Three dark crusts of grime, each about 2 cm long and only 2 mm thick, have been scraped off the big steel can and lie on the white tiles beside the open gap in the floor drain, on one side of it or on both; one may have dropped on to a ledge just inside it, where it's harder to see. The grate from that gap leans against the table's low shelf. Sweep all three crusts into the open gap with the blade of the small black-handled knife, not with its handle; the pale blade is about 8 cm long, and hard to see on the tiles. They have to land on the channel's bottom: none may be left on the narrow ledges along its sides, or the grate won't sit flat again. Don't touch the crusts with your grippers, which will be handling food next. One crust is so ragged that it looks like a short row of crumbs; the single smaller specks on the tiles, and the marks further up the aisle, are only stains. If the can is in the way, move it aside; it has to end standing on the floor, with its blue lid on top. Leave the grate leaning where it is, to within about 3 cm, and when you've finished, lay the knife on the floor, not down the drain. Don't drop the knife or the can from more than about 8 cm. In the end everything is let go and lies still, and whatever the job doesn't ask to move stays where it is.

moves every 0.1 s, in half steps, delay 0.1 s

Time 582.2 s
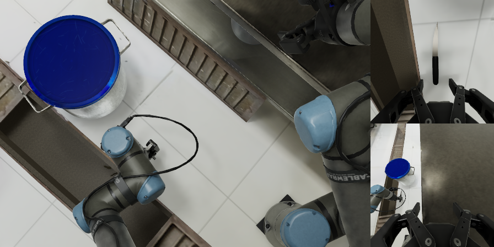C581 R553719337469588536573498568087 L468852273513599489568500574071

L497464503500500500517
L497464503500500500508
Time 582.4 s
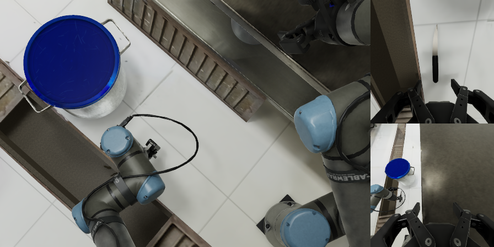C581 R553719337469588536573498568087 L468849273513598488568500574088

L499462502
L499462502
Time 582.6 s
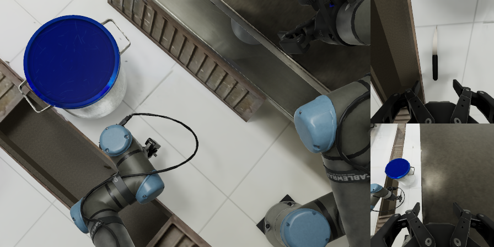C581 R553719337469588536573498568087 L468847273513598488568500574088

L499464502
L497470503
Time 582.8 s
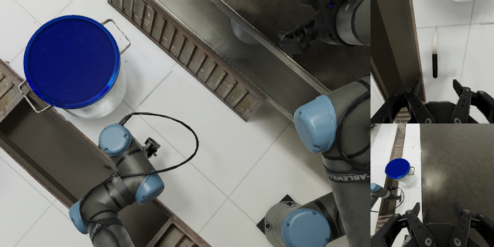C581 R553719337469588536573498568087 L468843273513598488568500574088

L499482502
L499492502
